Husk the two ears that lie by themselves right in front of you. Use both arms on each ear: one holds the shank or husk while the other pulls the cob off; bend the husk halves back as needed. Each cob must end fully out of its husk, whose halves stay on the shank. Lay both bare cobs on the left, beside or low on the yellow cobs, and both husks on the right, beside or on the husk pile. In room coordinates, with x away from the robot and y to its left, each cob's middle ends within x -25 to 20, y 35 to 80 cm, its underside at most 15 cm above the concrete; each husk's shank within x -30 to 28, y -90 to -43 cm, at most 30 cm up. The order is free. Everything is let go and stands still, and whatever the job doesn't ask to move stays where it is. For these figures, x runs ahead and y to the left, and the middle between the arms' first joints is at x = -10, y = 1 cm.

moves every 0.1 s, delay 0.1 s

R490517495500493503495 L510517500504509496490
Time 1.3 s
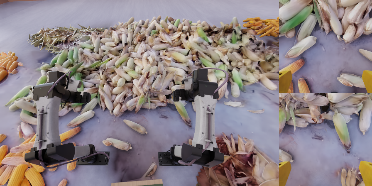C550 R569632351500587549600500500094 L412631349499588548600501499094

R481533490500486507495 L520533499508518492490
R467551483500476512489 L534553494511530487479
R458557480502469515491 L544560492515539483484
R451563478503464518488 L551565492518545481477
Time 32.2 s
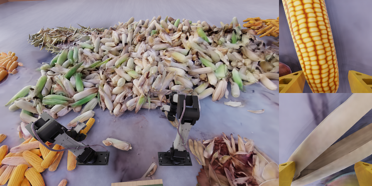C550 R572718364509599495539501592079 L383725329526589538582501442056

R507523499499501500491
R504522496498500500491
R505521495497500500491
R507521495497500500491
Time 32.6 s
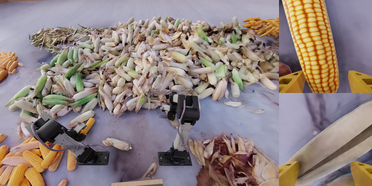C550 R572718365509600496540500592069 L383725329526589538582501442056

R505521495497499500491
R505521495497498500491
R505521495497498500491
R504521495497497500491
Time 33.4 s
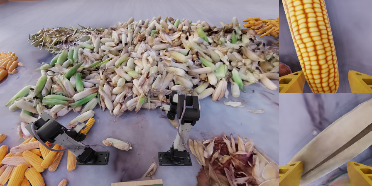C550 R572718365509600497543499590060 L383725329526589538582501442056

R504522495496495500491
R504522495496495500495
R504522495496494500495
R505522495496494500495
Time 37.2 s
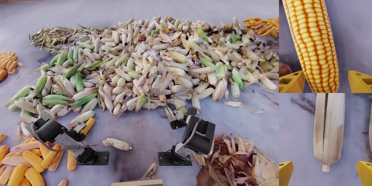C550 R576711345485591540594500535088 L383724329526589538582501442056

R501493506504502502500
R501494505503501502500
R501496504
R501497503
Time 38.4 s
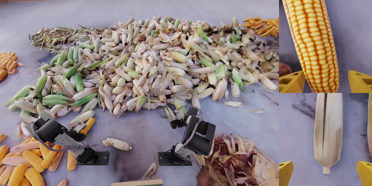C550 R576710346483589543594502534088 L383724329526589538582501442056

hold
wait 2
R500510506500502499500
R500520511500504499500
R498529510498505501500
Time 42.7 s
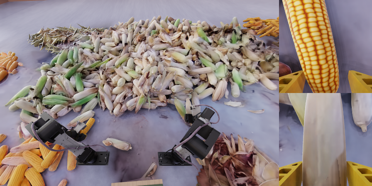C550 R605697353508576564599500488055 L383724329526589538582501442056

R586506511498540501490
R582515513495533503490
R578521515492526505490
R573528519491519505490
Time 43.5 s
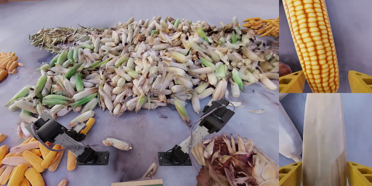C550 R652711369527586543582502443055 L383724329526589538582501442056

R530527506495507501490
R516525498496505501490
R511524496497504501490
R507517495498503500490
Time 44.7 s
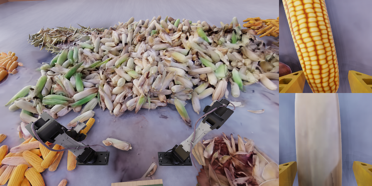C550 R661723372528589537578501438076 L383724329526589538582501442056

hold
hold
hold
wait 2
R496485496 L499485496
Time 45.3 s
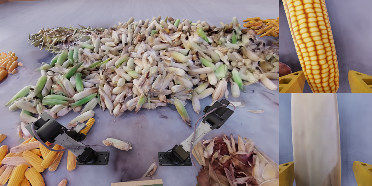C550 R662723372528589536578501437076 L383724329526589538582501442056

R493469492 L497470493
R476453491503498498494 L507453500505506496500
R462437493507495495494 L515444511511512494500
R441441499510491493485 L533448521516518490493
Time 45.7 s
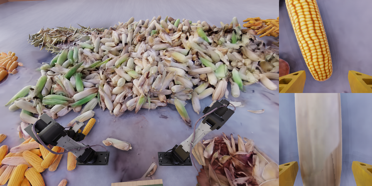C550 R657720367525591534578501437072 L387715327534587536581493441056

R425455506512488492488 L545453528519521487493
R407472508513484494488 L558463533520523485482
R401481505513482496493 L562468535520522484485
R403480500516482496500 L566471534520521483478
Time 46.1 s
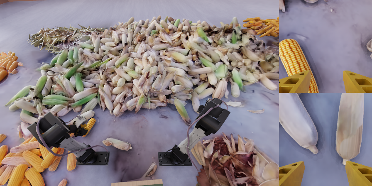C550 R635707367531583547585499447055 L402702333555575537565490424039

R405476499518482496500 L568471532519520481485
R404479497519480497500 L568472529518518479481
R403485495519479499500 L567473527516517478488
R403492491517477502500 L556478523513514481486
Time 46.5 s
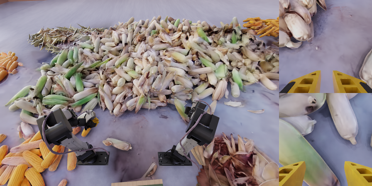C550 R606700368526568568594499466053 L424694343575558532542495410012

R402497487515475504500 L545481519509511483492
R403498485514473505500 L526486513505505488500
R403499483513471506500 L513491508503501492500
R403500480511470508500 L505495505501499495500
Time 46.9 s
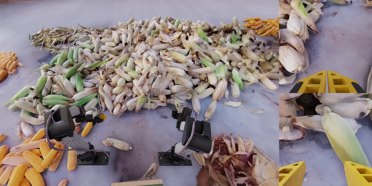C550 R576698366505554584600501493053 L437689347586544527530499405000

R404500476508468509500 L504498503500500497500
R406501470505467510500 L504499502
R408503466503466510500 L503499502
R410506458499466511500 L502500502
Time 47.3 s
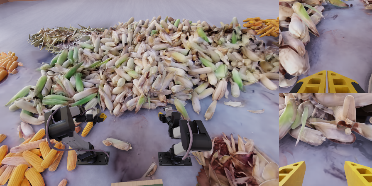C550 R546696361472542586596505528053 L438689348587542527531498405000

R413507452497465510500 L501500501
R419505445495465510500
R423505439494464509500
R431509431491465507500
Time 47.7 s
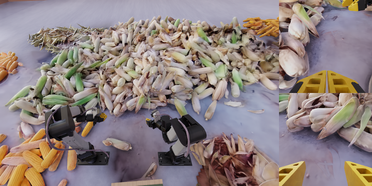C550 R517697349439538569577511562053 L438689348587541527531498405000

R438515424488465505500
R455527420483468500500
R467536418479470496500
R482539422479474493500
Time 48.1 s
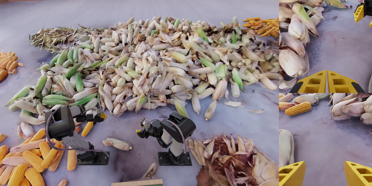C550 R497703328418543537550521584053 L438689348587541527531498405000

R491538425479477491500
R497528440484482493500
R500520451487486495500
R502510468491491498500
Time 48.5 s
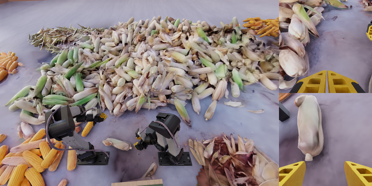C550 R492716309418557509533533589053 L438689348587541527531498405000

R502502480494495500500
R502497487496497502500
R502496488497497502500
R502497488497497501500
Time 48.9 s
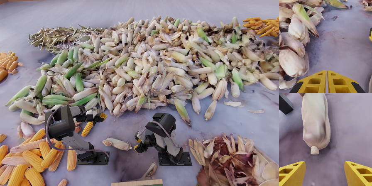C550 R492718305419558504530535588053 L438689348587541527531498405000

R502497488497497501500
R502497490497497501500
R502496494
R500496497
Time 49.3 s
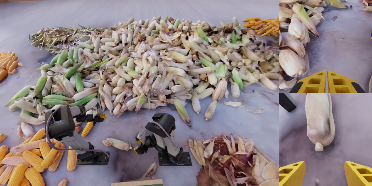C550 R493718303419558501528538588053 L438689348587541527531498405000

R500497499
hold
hold
hold
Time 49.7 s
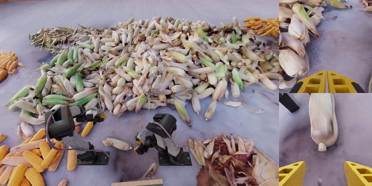C550 R493717302418557500527539588053 L438689348587541527531498405000

hold
R488508497
R476515493
R473522495
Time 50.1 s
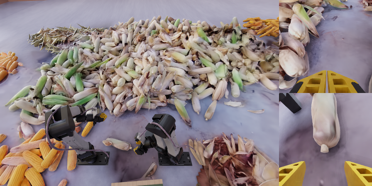C550 R490717300417556498524539589053 L438689348587541527531498405000

R476523502500505497500
R482518508501507498500
R486514509501506499500
R490511510501505499500
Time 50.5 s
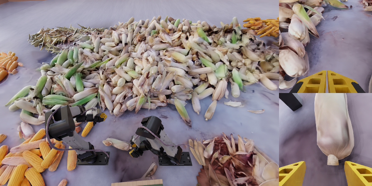C550 R483723298418557497524539589053 L438689348587541527531498405000

R491509509501504499500
R493508507502503499500
R495509505501503499500
R497508505501502498500
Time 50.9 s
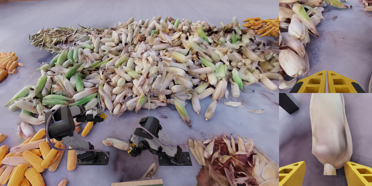C550 R481724299418557498525540588053 L438689348587541527531498405000

R498506505
R497504505
R497504505502502500500
R497504505502502500500
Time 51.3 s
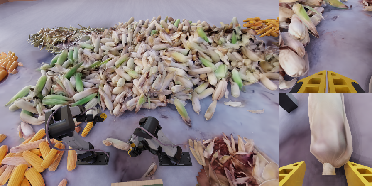C550 R481725299418557498526540588053 L438689348587541527531498405000

R499504504
R500502502
R499501501
hold
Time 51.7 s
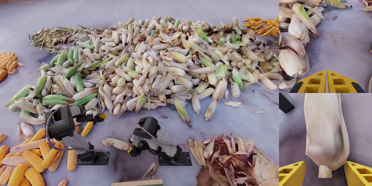C550 R480726300418558500527539588053 L438689348587541527531498405000

hold
hold
hold
R500500502500500500488
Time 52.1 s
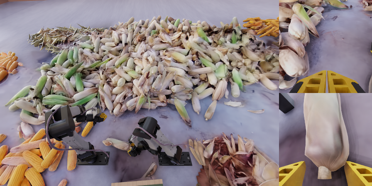C550 R480726300418558501528538588053 L438689348587541527531498405000

R499500503500500500488
R499500503500500500491
R499500502
R499500501
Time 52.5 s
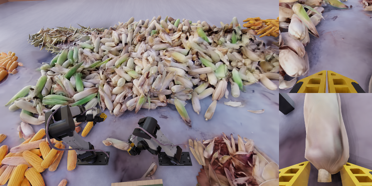C550 R479726301418557501527538588039 L438689348587541527531498405000

R499500502
R498499502500500500462
R498498502500500500462
R499498502500500500468
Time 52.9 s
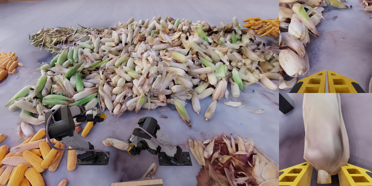C550 R479726301418558500527538588033 L438689348587541527531498405000

R499498503500500500468
R498498503500500500468
R498498502
R498498502
R498498502
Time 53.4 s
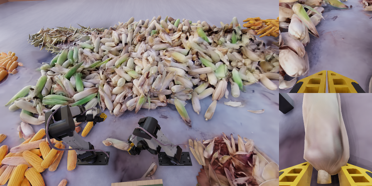C550 R479726301419558500527539588033 L438689348587541527531498405000

R498498502
R498498502
R498499502
R498499501
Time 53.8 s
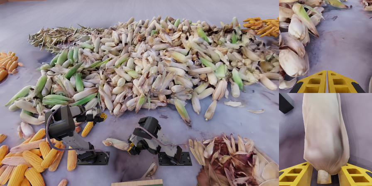C550 R479726301419558499527539588033 L438689348587541527531498405000

R498499501
R499499501
R499499501
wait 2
R505485509502500503490
R511472516502500506490
R522461526503498508490
